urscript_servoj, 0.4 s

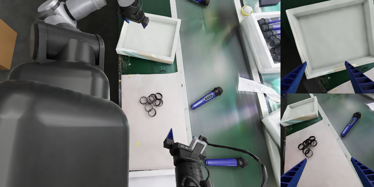R joints -24 -21 14 -112 -63 82 -119, 344 18 177, 13 78 -61, 93 -31 -20, 103. L joints 31 44 49 -117 55 92 43, 147 582 167, 19 24 -95, 90 -43 7, 91. Camera 163 0 874, 0 27 -96, 100 -1 0
servoj([-0.4253, -0.3708, 0.2516, -1.9599, -1.0999, 1.4392, -2.0746]) # right
rq_move(0) # right
servoj([0.5456, 0.7755, 0.8559, -2.0415, 0.9628, 1.6108, 0.7586]) # left
rq_move(30) # left

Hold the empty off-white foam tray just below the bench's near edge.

servoj([-0.4991, -0.3634, 0.3252, -1.8536, -1.1631, 1.4254, -2.1342]) # right
servoj([0.5836, 0.8187, 0.8914, -1.8859, 1.0032, 1.6061, 0.7704]) # left
rq_move(32) # left
